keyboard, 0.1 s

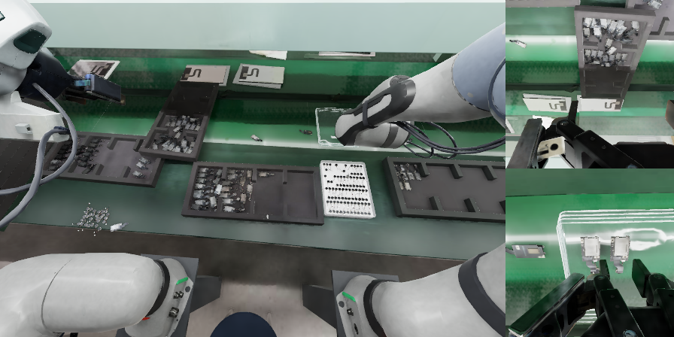R 366 669 523, 2 94 34, -100 0 7, 30. L -330 303 334, 5 86 51, -100 2 8, 88. Camera 704, -3 88 47, 100 3 0

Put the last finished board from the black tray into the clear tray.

R> d9 r2 s12 k1
